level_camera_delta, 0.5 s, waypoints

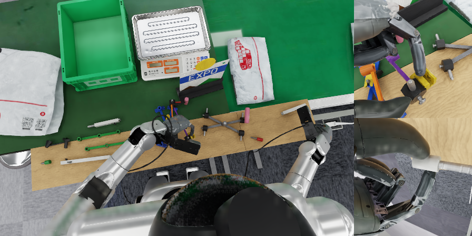R 608 963 180, -1 98 20, 99 -2 16, 14, tips 63 144 97, 66 139 130, 26 100 80, 23 99 84, 8 124 87. L 47 883 114, 40 86 -31, -61 0 -79, 25, tips 40 -133 111, 23 -138 146, -11 -109 87, -17 -111 85, -26 -133 88. Camera 1008, 0 98 22, 100 0 0

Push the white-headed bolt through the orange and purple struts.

R500500500500500500486t500500500i500500500 L502503498500501500475t496494486i498509495m500500500
